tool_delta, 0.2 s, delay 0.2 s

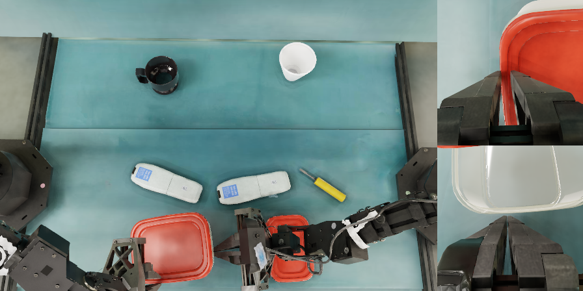R -9 814 19, -84 54 -7, -7 1 100, 0. L -118 749 -33, 29 96 4, -6 -2 100, 7. Camera 835, 0 96 29, 100 0 0

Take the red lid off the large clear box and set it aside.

R500500500 L491504486500504499493
